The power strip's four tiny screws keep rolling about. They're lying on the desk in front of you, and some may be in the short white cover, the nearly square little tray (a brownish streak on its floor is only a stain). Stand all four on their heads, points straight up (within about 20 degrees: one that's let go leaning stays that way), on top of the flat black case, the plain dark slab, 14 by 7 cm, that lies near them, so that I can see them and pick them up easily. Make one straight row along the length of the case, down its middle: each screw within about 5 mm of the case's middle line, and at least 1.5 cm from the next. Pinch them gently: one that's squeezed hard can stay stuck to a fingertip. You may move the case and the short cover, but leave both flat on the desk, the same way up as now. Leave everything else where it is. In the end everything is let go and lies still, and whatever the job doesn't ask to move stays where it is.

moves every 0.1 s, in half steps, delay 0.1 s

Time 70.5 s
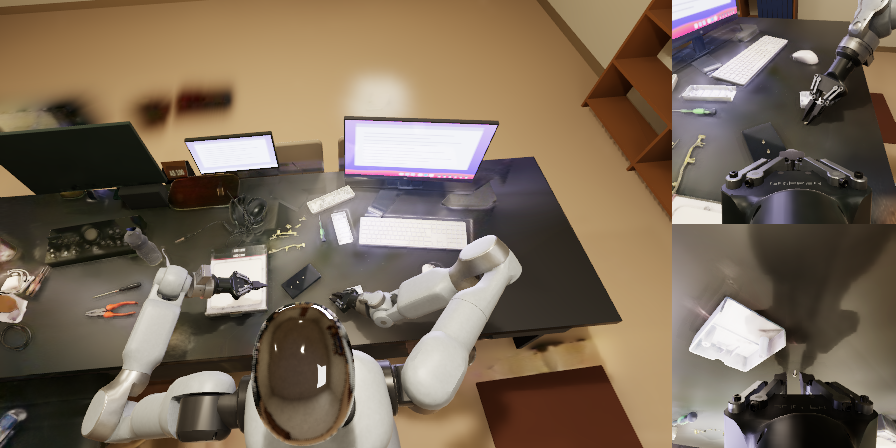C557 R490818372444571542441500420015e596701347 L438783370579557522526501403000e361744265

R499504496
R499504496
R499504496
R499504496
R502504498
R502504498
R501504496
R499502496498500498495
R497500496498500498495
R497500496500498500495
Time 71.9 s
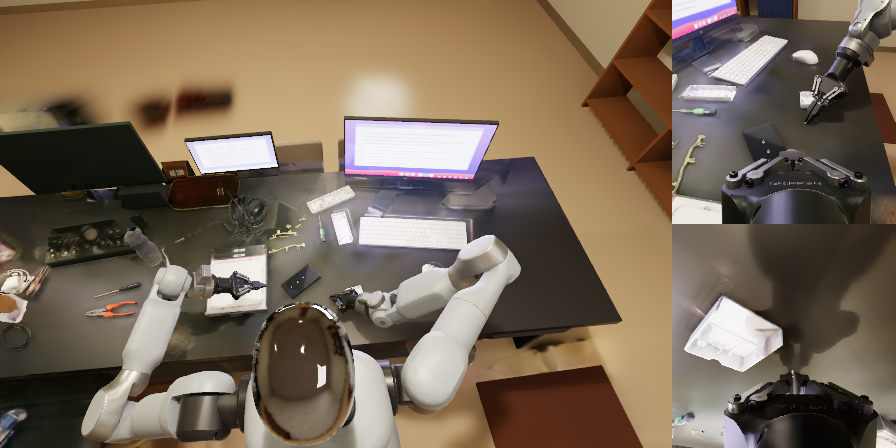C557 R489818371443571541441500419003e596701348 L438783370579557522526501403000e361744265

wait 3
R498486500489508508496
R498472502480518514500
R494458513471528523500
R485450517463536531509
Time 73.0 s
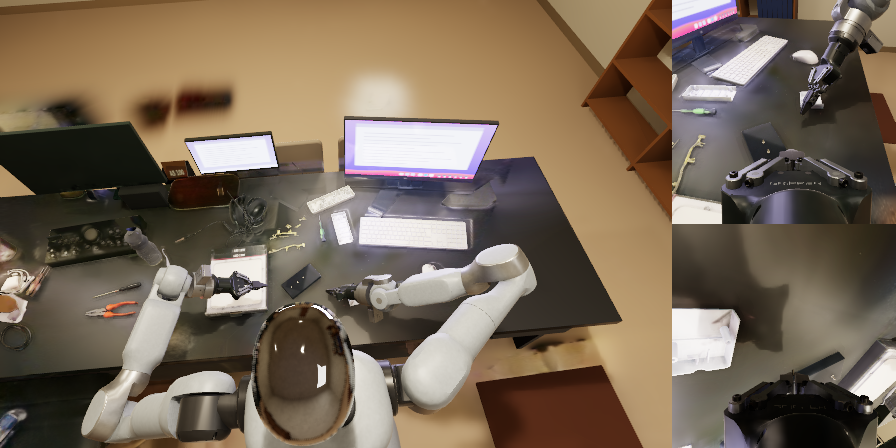C557 R485808374437571532424452456003e604701340 L438783370579557522526501403000e361744265

R481478534456538528500
R481482532456536526500
R481486534455536524500
R481490534453536522500
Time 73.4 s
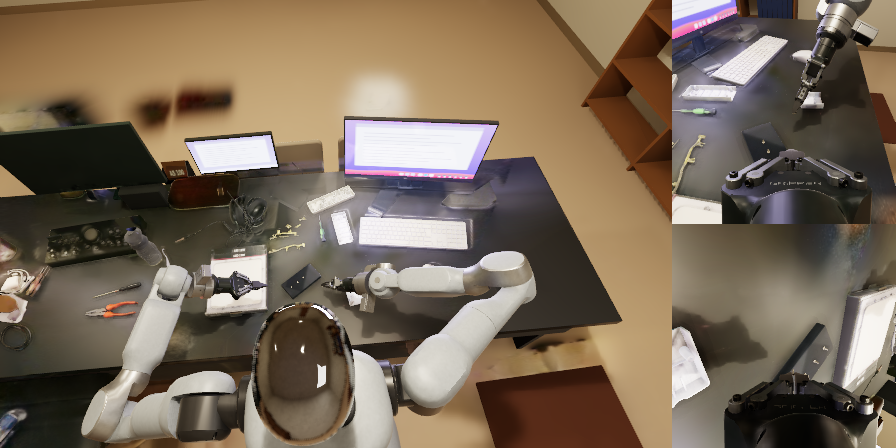C557 R481805379432569525429430499003e606706338 L438783370579557522526501403000e361744265

R479492532453534522500
R479494534453534520500e493536497
R481498534450534519500e491540497
R479496532451536521500
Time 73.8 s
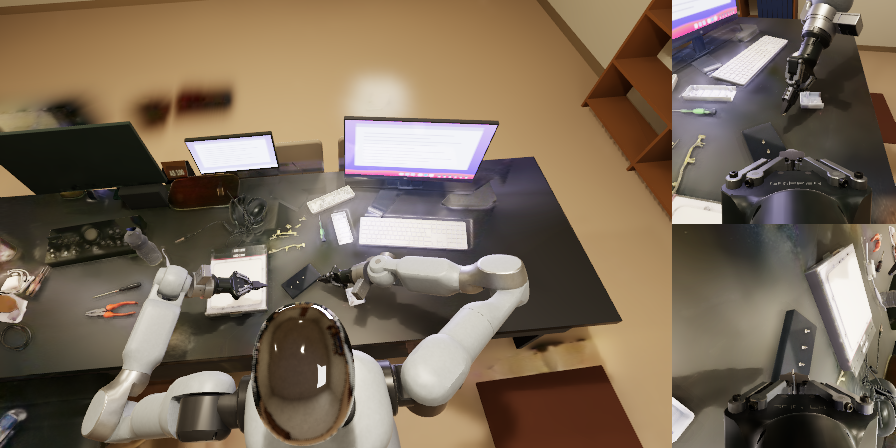C557 R477804384427566518446428543003e604711338 L438783370579557522526501403000e361744265

R479500532450534519500
R481504530450532517500
R481506532450532515500
R483510529448532515500
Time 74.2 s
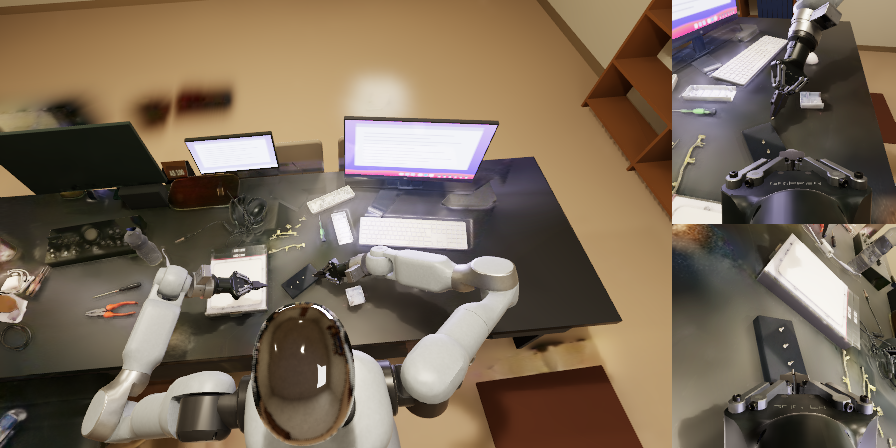C557 R473805389422562512470447579003e601718339 L438783370579557522526501403000e361744265

R485514529447534513500e480546499
R489518528447534511500e479550495
R490518522451528512500
R493520519457524509500
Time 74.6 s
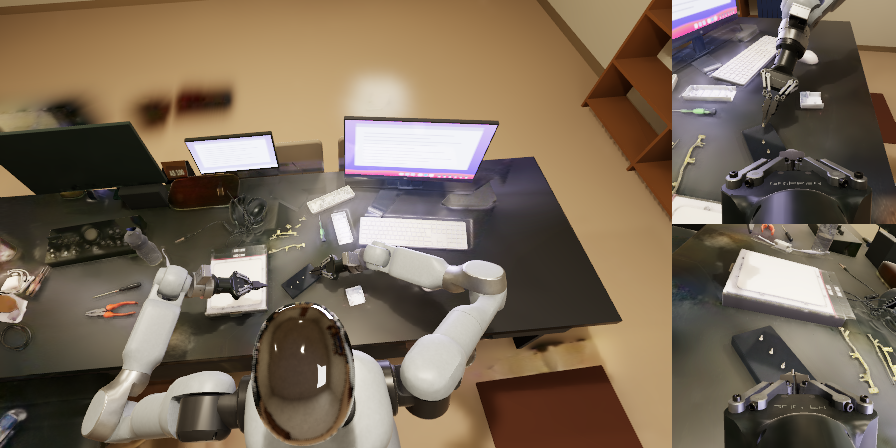C557 R470808394419558506495482598003e597725340 L438783370579557522526501403000e361744265

R498518514468518505500
R499512508481512505500
R501504506490506502500
R501500504
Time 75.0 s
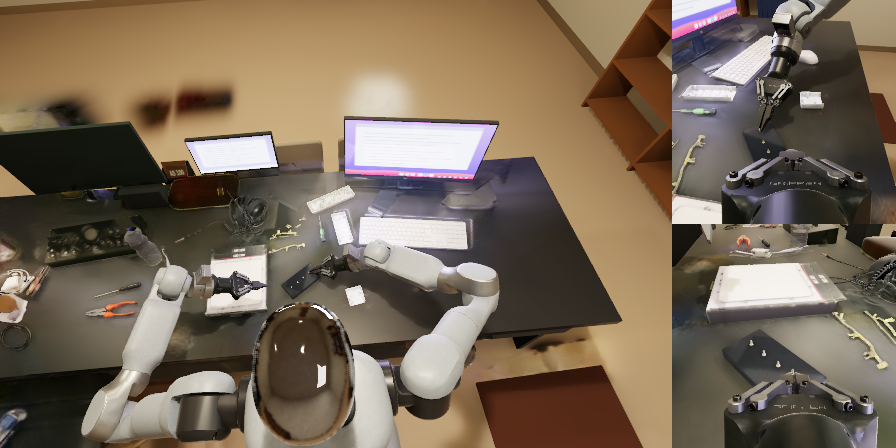C557 R469812395417555504506503600003e594730340 L438783370579557522526501403000e361744265

R497494505
R499494506
R499494506
R499496504
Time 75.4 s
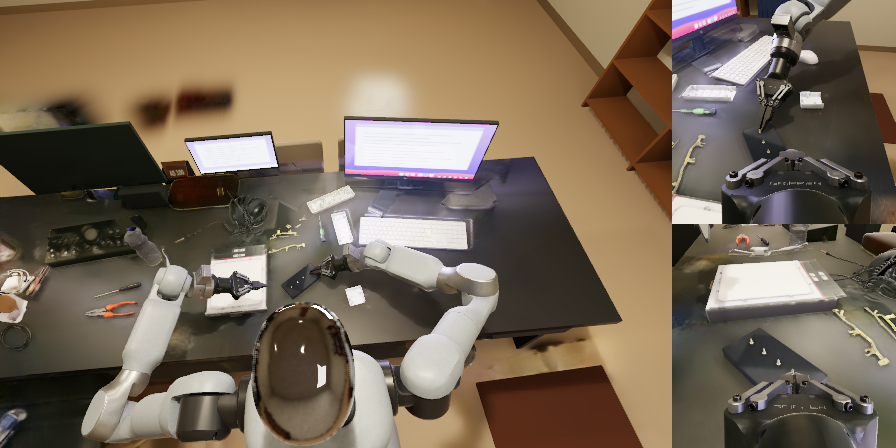C557 R469812395417556504507504600003e594730340 L438783370579557522526501403000e361744265

hold
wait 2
R502504502
R503510504
R502512502
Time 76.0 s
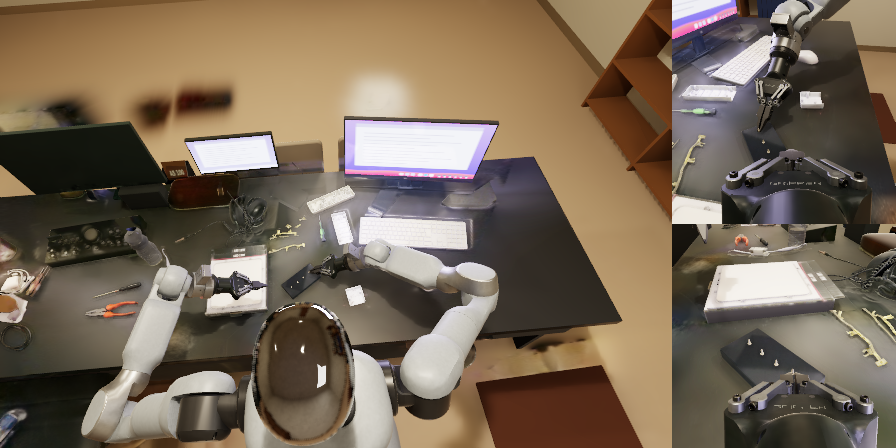C557 R469812396417555504507503600003e593730341 L438783370579557522526501403000e361744265

R502512498
R502508498
R501506496
R501504496
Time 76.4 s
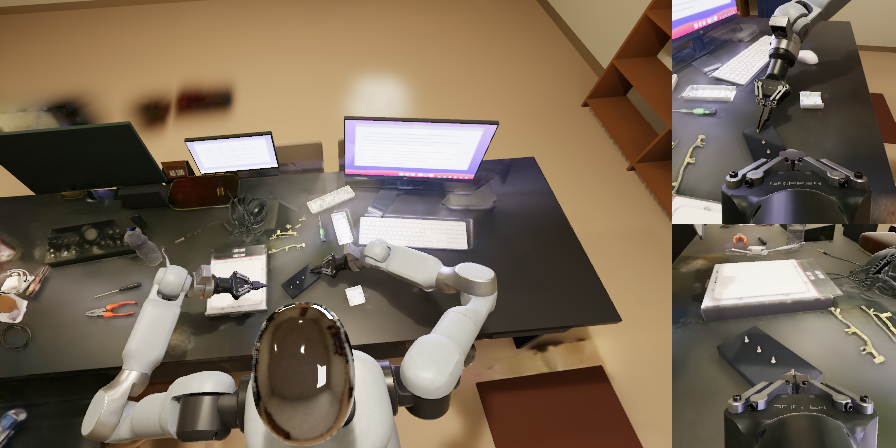C557 R470813397417555504507503600003e593730341 L438783370579557522526501403000e361744265

R501502496
R501502496
R499502496
R500502498
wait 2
R500500500500500500514
R500500500500500500512
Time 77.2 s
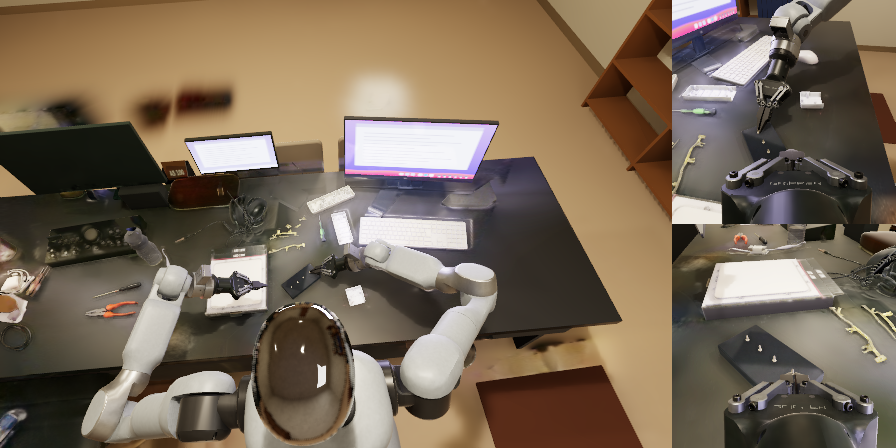C557 R470813397417555504507503600005e593730341 L438783370579557522526501403000e361744265

R500500500500500500508
hold
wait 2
R506488499 L500500500500500500516
R510476498 L500500500500500500516
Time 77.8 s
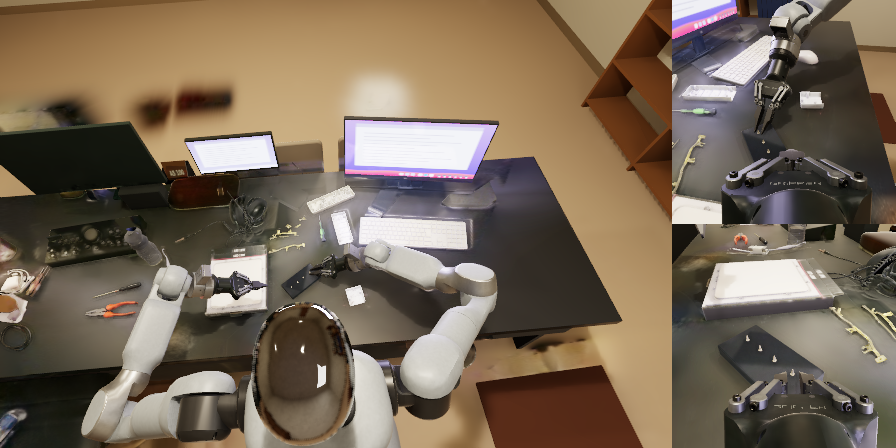C557 R470813396417555504507504600014e593730340 L438783370579557522526501403001e361744265

R515448504 L500500500500500500513
R516426509 Le486478500
R542402521 Le484474501
R569392527e555460466
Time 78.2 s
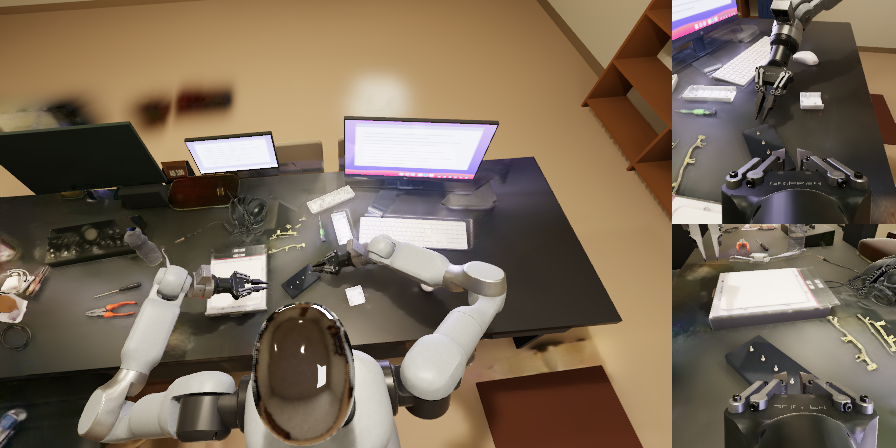C557 R473803396417556503506504600014e598725339 L438783370579557522526501403015e360742265

R585406536e552466461
R583422535
R565454525
R546472523 Le486478502
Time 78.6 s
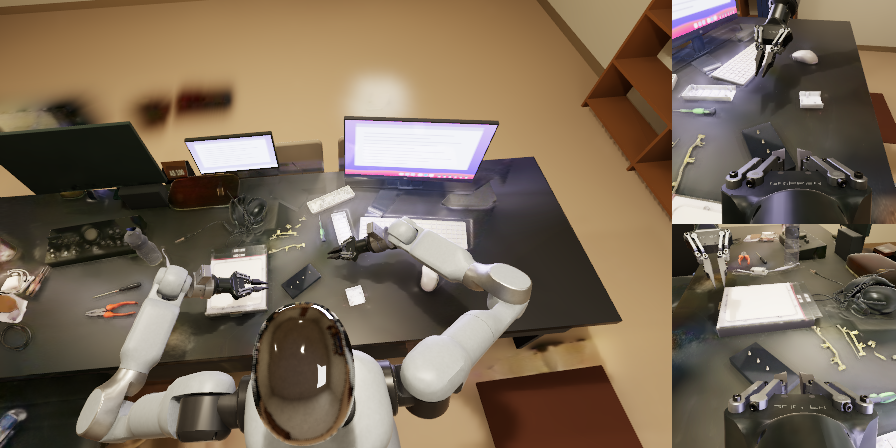C557 R489786401417556503506504600014e607718333 L438783370579557522526501403015e359741265

R522490512 Le488480502
R510494509
R501496504
R501496504
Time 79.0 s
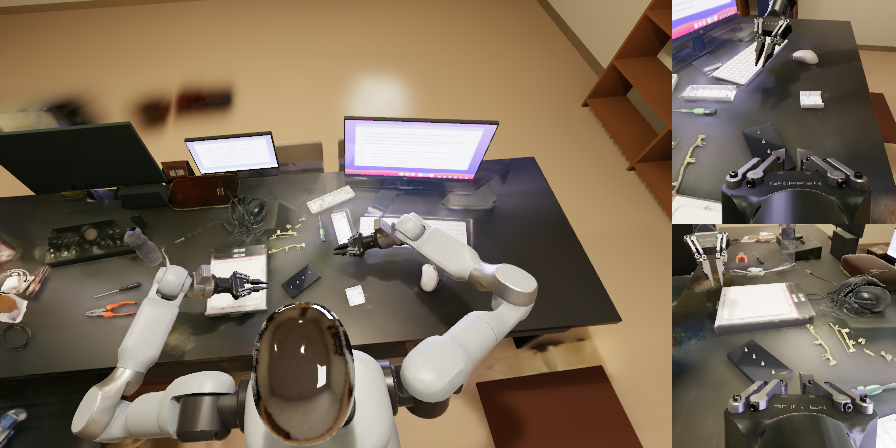C557 R493785403417556503507504600014e609717331 L438783370579557522526501403015e358739265

R501494504
R501494504
R501496504
hold
hold
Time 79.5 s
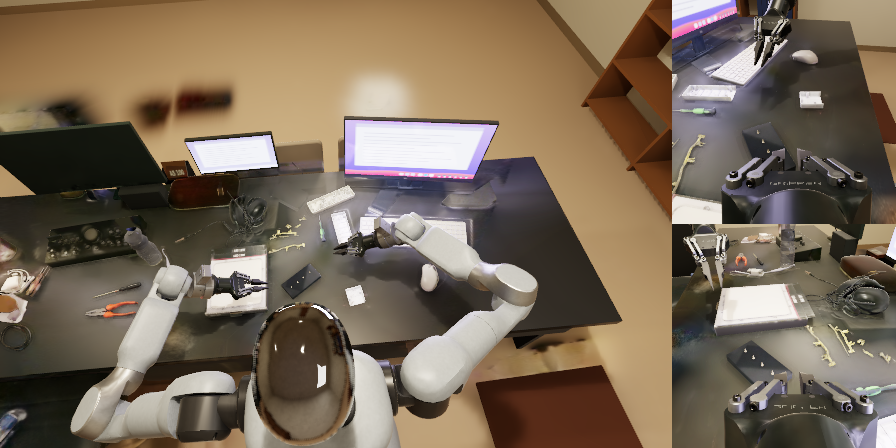C557 R493784403417555504507504600014e609717331 L438783370579557522526501403015e358739265

hold
hold
hold
hold
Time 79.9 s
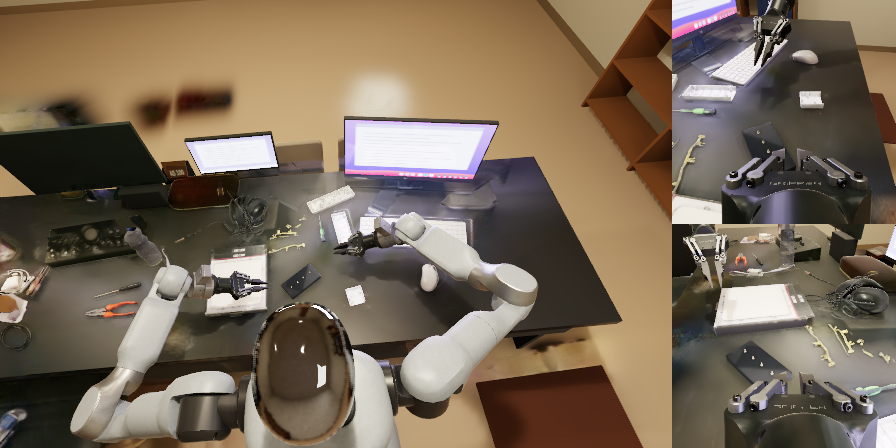C557 R493784403417555504507504600014e609717331 L438783370579557522526501403015e358739265

hold
hold
hold
hold
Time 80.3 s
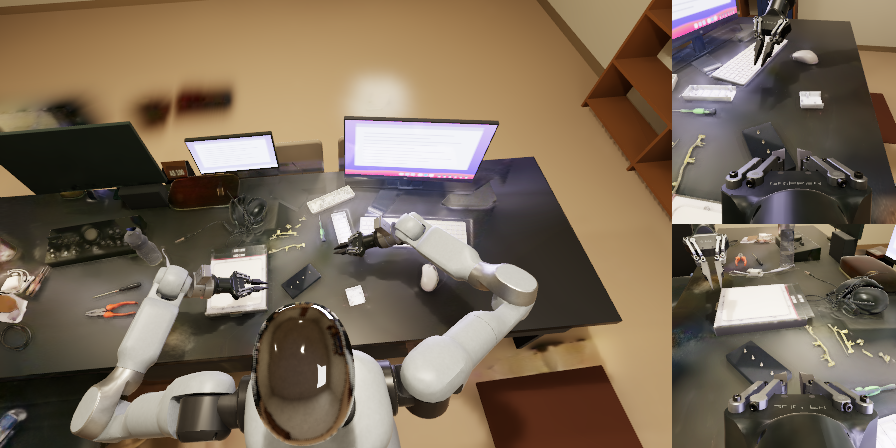C557 R493784403417555504507504600014e609717331 L438783370579557522526501403015e358739265

hold
hold
hold
hold
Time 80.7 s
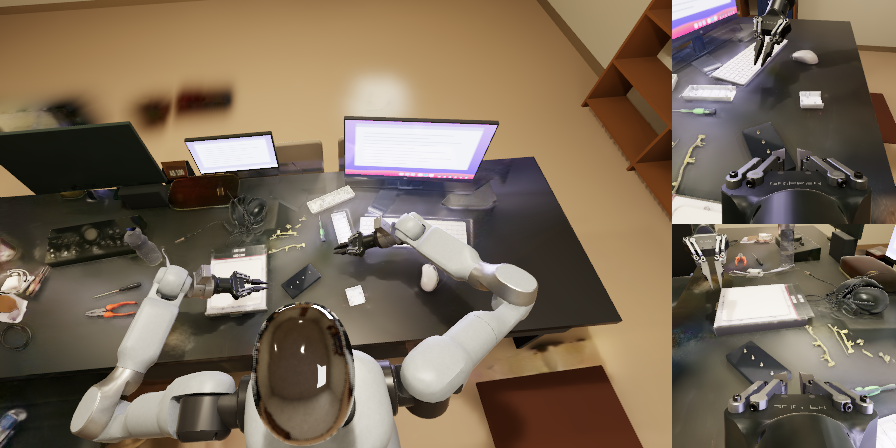C557 R493784403417555504507504600014e609717331 L438783370579557522526501403015e358739265

done
